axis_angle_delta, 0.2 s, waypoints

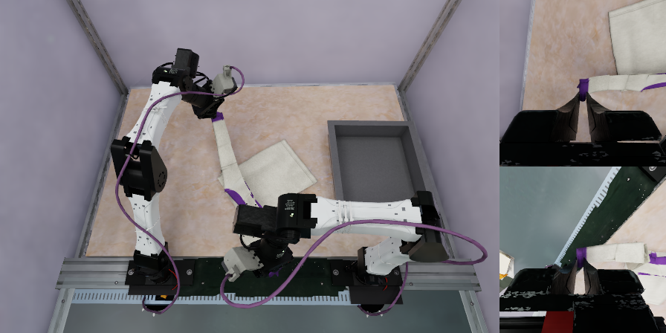R -18 -25 166, -38 25 -89, 82 54 -19, 11. L 467 153 179, 30 -53 -79, -93 -34 -12, 12. Camera -173 7 947, 50 3 -87, 1 -100 -3

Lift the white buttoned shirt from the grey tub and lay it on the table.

right position: 0.3 0.0 0.9; rotation: 0.93 -0.36 -0.07 1.3; gripper: 0.0
left position: 0.1 0.1 -0.1; rotation: 0.50 -0.85 0.16 0.7; gripper: 0.0
